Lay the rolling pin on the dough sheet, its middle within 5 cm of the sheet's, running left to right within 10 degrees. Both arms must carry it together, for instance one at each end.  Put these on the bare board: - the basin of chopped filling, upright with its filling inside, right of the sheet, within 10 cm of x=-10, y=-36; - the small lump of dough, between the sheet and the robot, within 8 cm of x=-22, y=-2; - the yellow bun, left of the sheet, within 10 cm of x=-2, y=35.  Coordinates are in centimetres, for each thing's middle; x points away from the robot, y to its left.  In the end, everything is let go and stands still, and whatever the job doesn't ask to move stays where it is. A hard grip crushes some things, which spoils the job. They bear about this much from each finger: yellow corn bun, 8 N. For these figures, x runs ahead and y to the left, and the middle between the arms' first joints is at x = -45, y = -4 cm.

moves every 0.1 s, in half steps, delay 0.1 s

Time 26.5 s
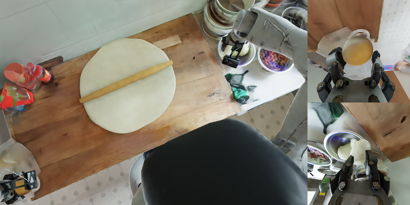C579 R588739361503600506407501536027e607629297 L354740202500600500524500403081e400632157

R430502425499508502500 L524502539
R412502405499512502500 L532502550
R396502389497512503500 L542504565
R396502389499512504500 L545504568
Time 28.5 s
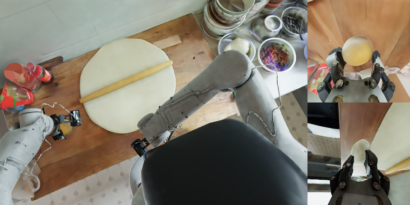C579 R500745262505600505436500577027e553645298 L390750263500600501524501403081e401633207

R489568477 L503532497
R497548484 L502522494
R500524496500500500531 L501512496498500499532
R500508496500500500531 L501506496498500499532e505496510
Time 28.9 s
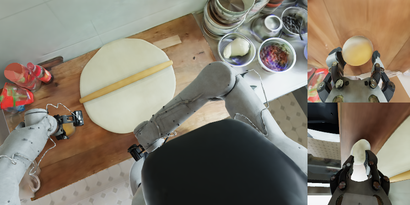C579 R497756258505600504437500577035e548654294 L391756263500600500524500403091e402637210

R500502496500500500523 L501502498500500500523e503492510
R500502496500500500506 L497500497500502500506
R500500496 L500500496
L501502496
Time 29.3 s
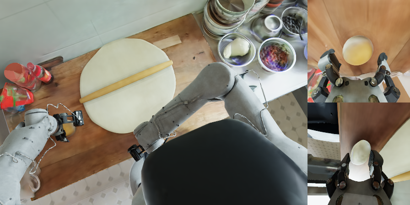C579 R497756258505600504437500577057e547654294 L391756263500600500524500403113e402636211

hold
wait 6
R499474497 L500472500
R499448497 L500444500
R517416513 L495414502
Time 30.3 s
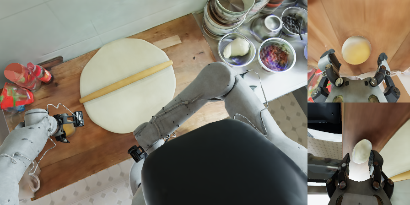C579 R497752256505600504437501577057e550651295 L391751263500600499523499403113e402633209

R539398527 L497400503
R578430548 L498418506
R607470563 L498442506e503454493
R629494567 L497474501e507464509
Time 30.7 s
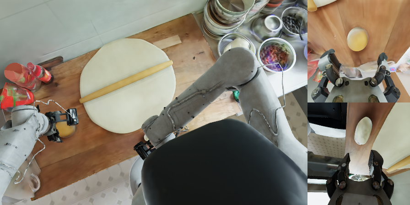C579 R508739263504600504436500577057e561642300 L391737263500600500524499403113e400625204

R629494567 L495488502
R627494566
R627494566
R628496563502506501500e667488458 Le511482517
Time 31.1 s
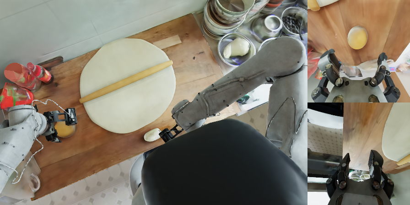C579 R536738278505600504436500576057e594635300 L391735263500600500524500403113e401621206

R631496562504506501500e676502435 Le513478522
R632498558503508503500 L494498498
R628496556504510506500
R628496556506512507500
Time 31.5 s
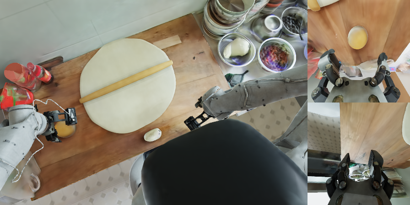C579 R563737290503600507437497578057e625637282 L391735263500600500523500403113e403618208

R627498556508512507500 Le513482522
R625500555509514510500 Le516478525
R627500554509516510500 L496496500
R629500555511518511495e532496380
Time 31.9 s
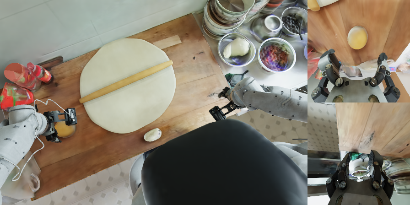C579 R585737299499599512441490580057e646646254 L391735263500600499523500403113e404617210

R641500552511516506495
R645504546511516506494
R643504545512516509500 Le514484520
R643502547512516509500e504446478 Le515484523
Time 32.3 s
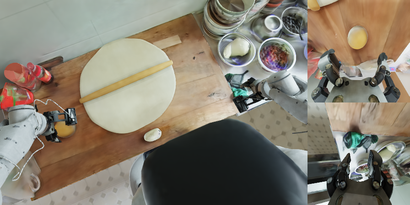C579 R610737310493597521449478583052e650645235 L391735263500600500524500403113e404616210

R643502547512516507500e503440503 L496498499
R646504544509514503500
R645504541509514505500
R640502548512514509494
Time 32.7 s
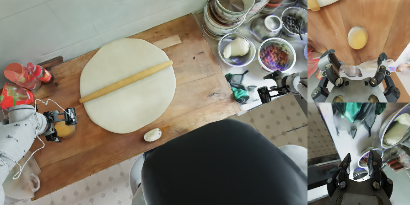C579 R637737320488594531459467585051e651638234 L391735263500600499523500403113e406614213

R640504548512514509494e497494544 Le513488518
R620518545511512506495e493500564 Le514488520
R602530542507510503500
R556538527
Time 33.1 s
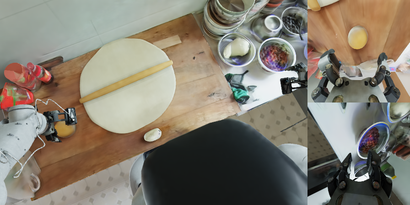C579 R661739331485590541469456585045e650638242 L391735263500600500523500403113e407613214

R523536519
R501522509
R501508503
hold
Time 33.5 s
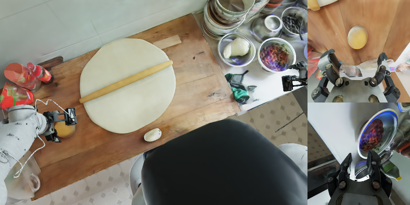C579 R665744334485590541470456585045e648640251 L391735263500600500524500403113e407613215

hold
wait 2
R497518507500500500495
R492536516500500500495
R488556521498498499495
